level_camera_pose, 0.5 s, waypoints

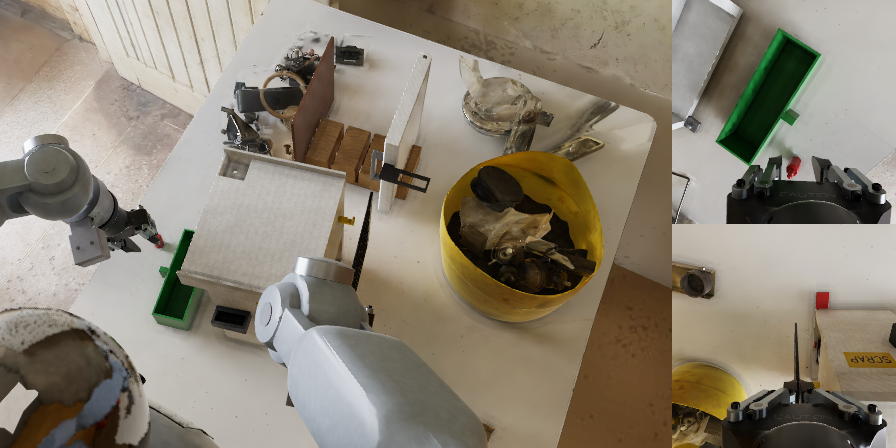R 8 913 334, 9 92 38, -97 0 24, 4. L -313 1088 517, 17 97 16, -94 21 -28, 34. Camera 1156, 0 89 46, 100 0 0
R502728333509592538403500524004 L422772379517597516406521472034

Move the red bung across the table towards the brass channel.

R502728334509592538403500524000 L422771380505592538400507495034
